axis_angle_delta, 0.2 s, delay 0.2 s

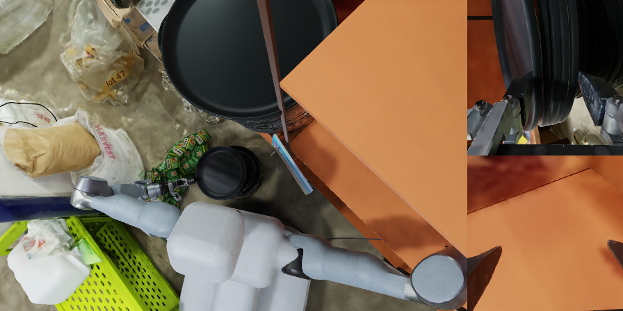R 543 -579 817, 70 37 -61, 48 -88 2, 101. L 168 317 240, 43 -83 -35, -16 31 -94, 42. Camera 149 -186 1667, 12 24 -96, 20 -96 -21

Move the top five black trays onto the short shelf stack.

left position: -0.2 0.6 0.5; rotation: -0.75 -0.65 0.16 0.6; gripper: 8.0
